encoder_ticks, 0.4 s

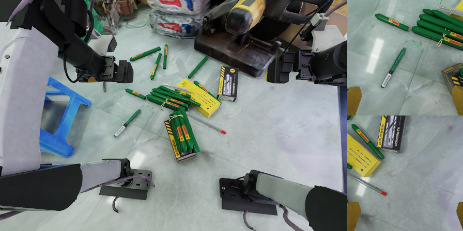R joints -12 76 98 -84 -7 -11, 271 -265 320, 47 2 -88, 2 -100 -1, 94. L joints 5 76 93 -85 4 4, 263 246 294, 38 -2 -92, 1 -100 2, 90. Camera -31 10 618, 47 9 -88, 10 -99 -5
1916,2910,3159,1089,1974,1925,94,2110,2910,3111,1076,2088,2096,90

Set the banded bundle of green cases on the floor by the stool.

1916,2910,3159,1089,1974,1925,94,1902,2893,3052,1055,1998,1820,78
